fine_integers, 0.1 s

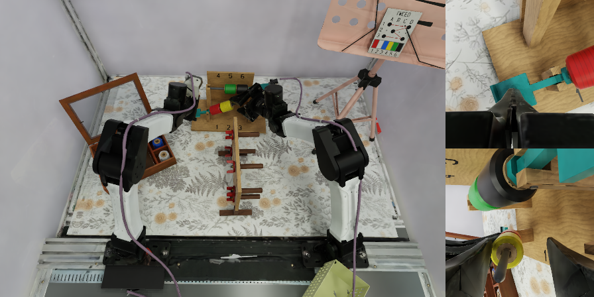R 524 -10 106, 74 55 -38, -8 -49 -87, 60. L 517 155 73, 76 -30 -58, -37 -93 0, 0. Camera -125 44 896, 50 0 -87, 1 -100 1
52385,-951,10586,-19688,5905,-8268,5986,51682,15467,7276,25982,-4975,13432,0

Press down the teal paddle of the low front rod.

52102,799,11132,-19485,5440,-8084,6056,51106,15485,6307,26172,-4937,12950,0
